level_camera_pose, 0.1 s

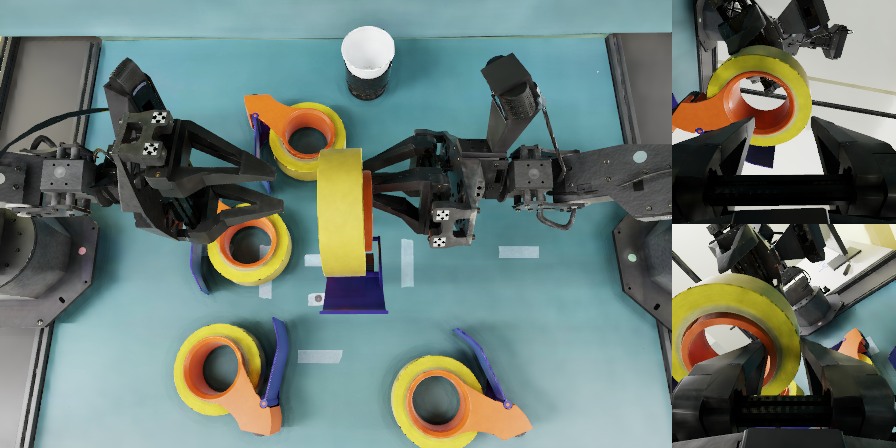R 8 437 166, -100 0 0, 0 60 80, 26. L -81 384 144, 100 3 -2, 3 -98 19, 50. Camera 679, -4 96 28, 100 4 0
R502609292400500500500560580026 L480596286600503498503402519050

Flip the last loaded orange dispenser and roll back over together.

R502611293400499501500560580000 L482594285600501497501402518050
